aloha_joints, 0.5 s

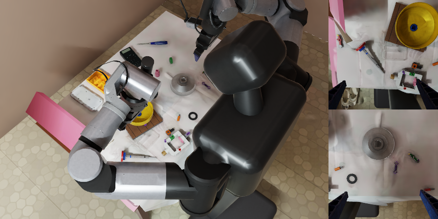R joints -44 -83 11 -125 -91 102 -40, 320 -304 290, 21 0 -98, 3 -100 0, 103. L joints -89 62 -55 -121 89 97 7, 345 123 287, 24 0 -97, 2 -100 0, 103. Camera -42 415 1153, 32 -39 -86, -78 -62 -1
[-1.553, 1.086, -0.967, -2.113, 1.558, 1.696, 0.121, 1.00, -0.761, -1.453, 0.191, -2.187, -1.595, 1.781, -0.702, 1.00]

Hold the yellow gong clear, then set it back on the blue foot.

[-1.450, 1.174, -0.992, -2.213, 1.437, 1.520, 0.268, 0.28, -0.975, -1.320, 0.482, -2.132, -1.496, 1.738, -0.638, 0.20]
